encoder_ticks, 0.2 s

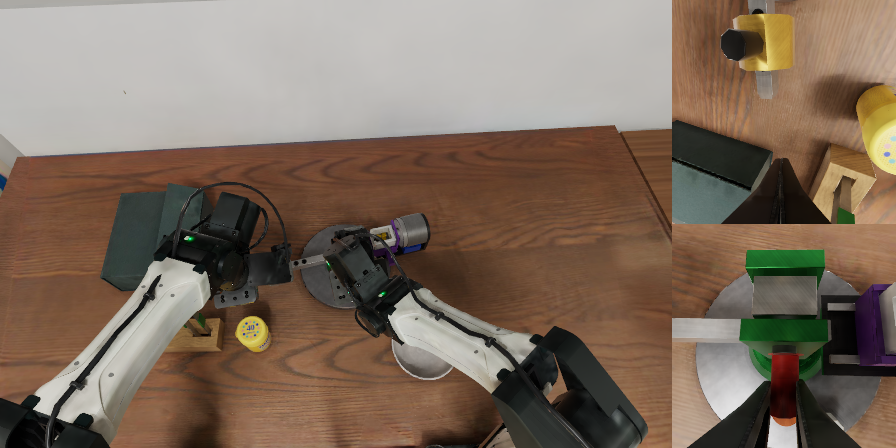R joints 37 96 52 -10 16 21, 352 -48 92, 61 11 -79, 18 -98 0, 15. L joints -20 92 70 -54 -7 63, 325 157 142, 27 4 -96, -95 -13 -27, 0. Camera 55 -3 819, 48 -3 -88, -6 -100 -1
2464,3138,2637,1929,2229,2282,15,1826,3099,2849,1430,1963,2770,0

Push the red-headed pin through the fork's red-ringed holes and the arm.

2461,3146,2645,1932,2227,2281,4,1826,3099,2849,1430,1963,2770,0
